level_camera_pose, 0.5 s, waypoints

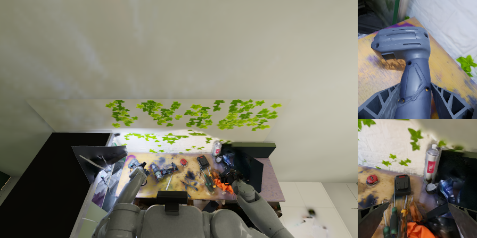R 286 1030 445, -15 59 79, 98 -1 20, 78. L -346 1181 552, -25 76 60, 68 -30 67, 39. Camera 1277, -2 74 67, 100 3 0
R572757361485559579598499520078 L413795388475576560568470567039

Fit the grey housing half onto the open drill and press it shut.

L416790393478569569577468555020
